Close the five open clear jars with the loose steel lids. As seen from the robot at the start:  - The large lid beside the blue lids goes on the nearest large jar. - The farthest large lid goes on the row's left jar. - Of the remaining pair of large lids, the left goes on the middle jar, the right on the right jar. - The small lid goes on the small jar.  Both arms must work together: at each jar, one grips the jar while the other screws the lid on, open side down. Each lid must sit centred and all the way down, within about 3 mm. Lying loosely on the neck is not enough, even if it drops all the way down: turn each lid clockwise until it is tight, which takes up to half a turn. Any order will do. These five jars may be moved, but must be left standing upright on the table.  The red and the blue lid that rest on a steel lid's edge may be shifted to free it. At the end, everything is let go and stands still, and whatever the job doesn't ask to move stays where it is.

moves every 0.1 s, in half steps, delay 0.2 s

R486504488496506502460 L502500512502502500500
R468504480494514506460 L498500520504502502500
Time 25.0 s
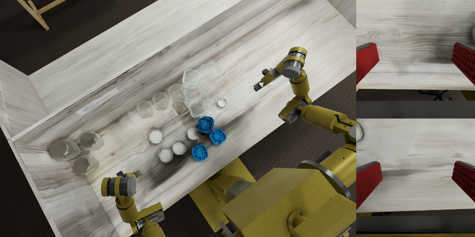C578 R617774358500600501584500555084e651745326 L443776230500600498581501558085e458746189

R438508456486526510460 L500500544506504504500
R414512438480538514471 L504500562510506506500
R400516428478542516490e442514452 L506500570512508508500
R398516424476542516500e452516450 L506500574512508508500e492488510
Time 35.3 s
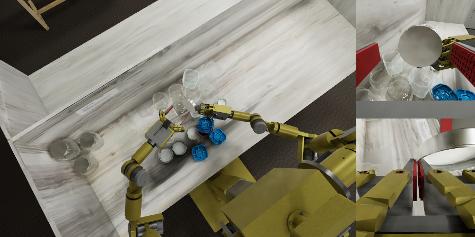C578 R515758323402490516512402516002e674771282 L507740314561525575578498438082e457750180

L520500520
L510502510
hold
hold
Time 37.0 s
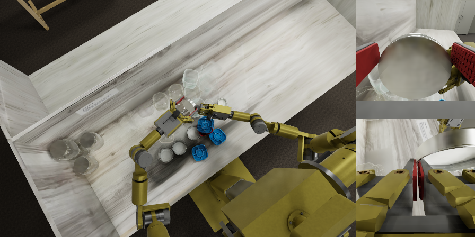C578 R515759323402491516512402516002e674771282 L519744325568518571572499431082e464750191

L500502500500500500484
L500502500500500500484
L500500500500500500486
L500500500500500500487
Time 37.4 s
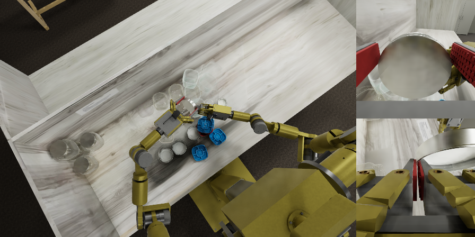C578 R516759323402491516512402516002e674771282 L519744325568518571572499431081e464750191

L500500500500500500487
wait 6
R500500500500500500528
R498498500500500500529
R498498500500500500525
R500500500500500500508
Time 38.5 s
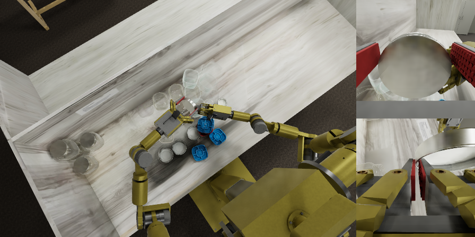C578 R515759323402491516512402516022e674771282 L519744325568518571572499431081e464750191

hold
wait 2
R510502498 L492498494
R520502496 L486496486
R528514484512496494540 L472498474494494500490
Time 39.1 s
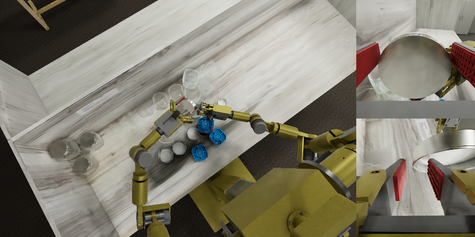C578 R516758323402490516512402516028e675771282 L519745325568519570572498431081e463750189

R534522472526494490540 L462500466488488498490
R524538456546488484540 L456514468470468494490
R510550444562482478527e532484552 L456528472452450490490
R504552442566480476516 L462530470448444490490
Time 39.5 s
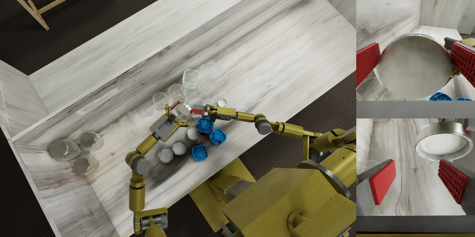C578 R522763318401495510505400497068e681770285 L510746320560526576580488441081e462752185

R504550442566480476508 L458530472448440490490e552522528
R496548446566480476500 L458524474448440488490
R490548450566482476500 L462522476450444488490
R478548456566482476500e458510486 L464520478452446490490
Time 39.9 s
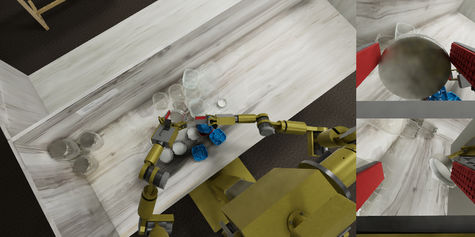C578 R522773307401510497492411454081e684768291 L502753314533552579593467483080e467754186

R466546458566480476500 L466522478450446490490
R456544464566480478500 L468522474450446488490
R452546466566480478500 L472518472450446488490
R452546466566482478500e416506470 L484520464448446488490e512420580
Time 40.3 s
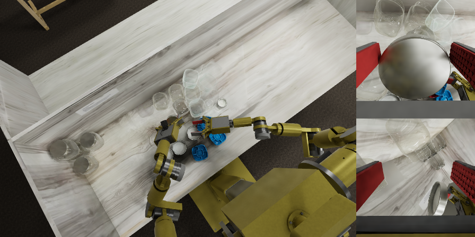C578 R516785297406533493490453412081e673769289 L493761306506581558583464542080e476745206

R450544468566482478500e414504454 L494522458448446488490e506418568
R452540474540488484500 L498524448448446490490
R454534486520494492500 L510524444450446490490
R468528494508496498500 L504532460462460492490e504452528
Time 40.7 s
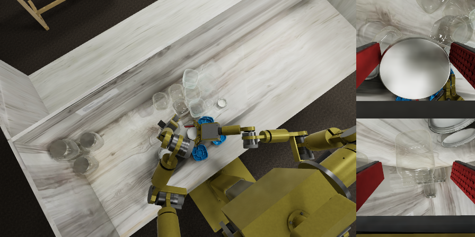C578 R506795290413549499498495400081e659770285 L490767296497598521553484583080e480731220

R478518498e482500476 L496542476474474494490e478468510
R492510500e490502474 L484536488486488498490
L490524500
L496510502
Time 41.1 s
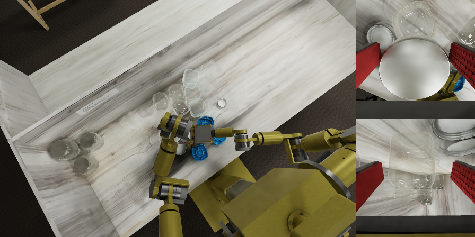C578 R501799290413550500500500400081e653769283 L490775290499600499533501594080e481723225

L500502500e482496496
L500500500e482496496
L496500498
hold
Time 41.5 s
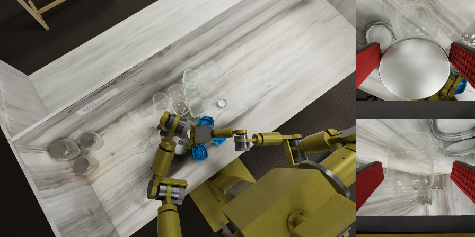C578 R501800290413550500500500400081e652769281 L490776290500600499534501594080e480723225

hold
hold
hold
R498502510500498500500 L498504502
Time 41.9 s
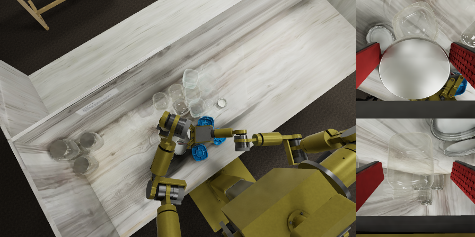C578 R501800290413550500500500400081e652769283 L490776290499600499534501594080e479723225

R498504518500494498500 L496508502502498500490
R478508518502494500500 L492514502e470498490
R460516514502496500500 L488522504502500498490e462496488
R458514506 L482524504
R462506502 L486524504502500500490
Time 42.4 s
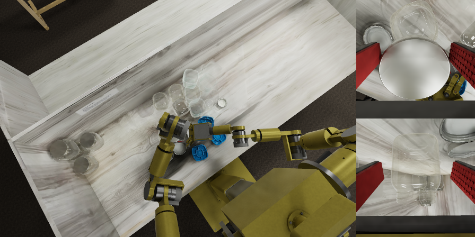C578 R498802293414550497503499400081e649767287 L488779291500600501533499594080e476723223

R468502498 L488524504504500500490
R472502498 L488524504e472500486
R480500500 L490518502e470492490
R488500500 L488510500
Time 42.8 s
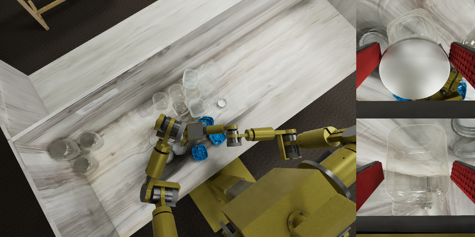C578 R491803293414551497503499400081e643765288 L486784292501600503533497594080e472724222

R494500500500500500487 L496506500
R498500500500500500487
R500500500500500500488
R500498500500500500489
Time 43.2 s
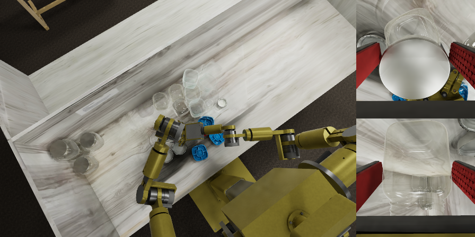C578 R489803293414551497503499400080e641765288 L485785293500600503533497594080e470723221

R500500500500500500489
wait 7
L496500502
L490500504
L478500506
L470502510502500500490
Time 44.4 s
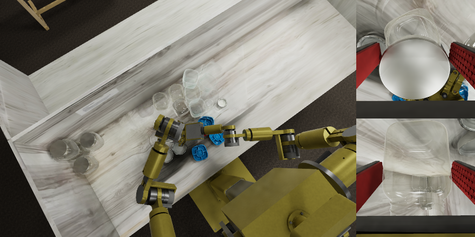C578 R489803293414551497503499400080e641765288 L484785293500600503533497594080e469723221

L472504510e478484496
L478508506e480482496
L486510502
L496514500
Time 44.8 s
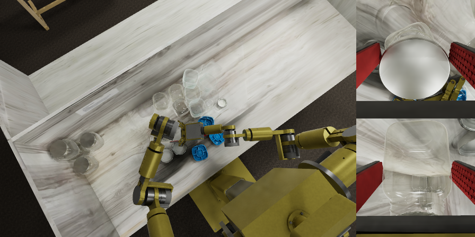C578 R489803293414551497503499400080e641765288 L479786295501600504533496594079e467721220

L500512500
L500508500
hold
hold
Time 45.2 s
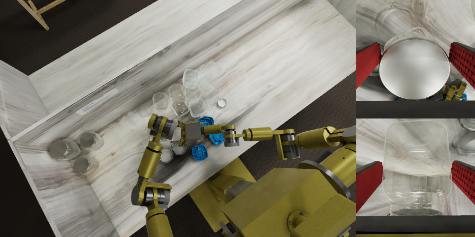C578 R489803293414551497503499400080e641765288 L478788295500600504533496594079e466720220

hold
hold
hold
L500502500
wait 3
L500506500
L500508500
L500506500
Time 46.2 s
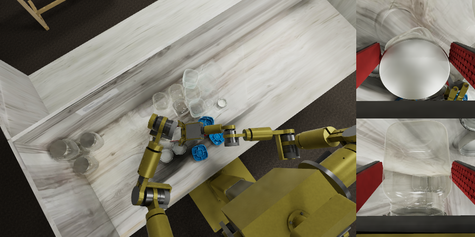C578 R489803293414551497503499400080e641765288 L478789295500600504533496594079e466721220

hold
L500502500
L500504500
L500504502500510500490
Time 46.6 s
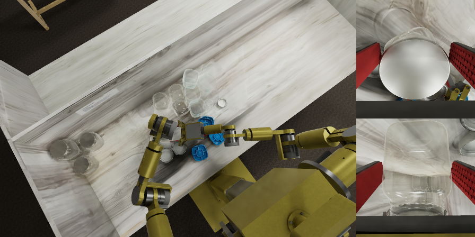C578 R489803293414551497503499400080e641765288 L478789295500600504533496594079e466721220

L502502504500520500490
L502502506500530500490
L502500506500538500490
L504500506500538500490
L504500506500538500490
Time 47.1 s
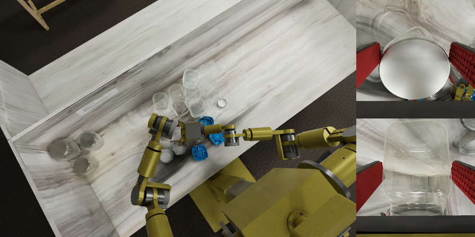C578 R489803293414551497503499400080e641765288 L479790296501600505549495587079e466720220

L504500506500538500490
L506500506500538500490
L506500506500540500490
L506500506500540500490
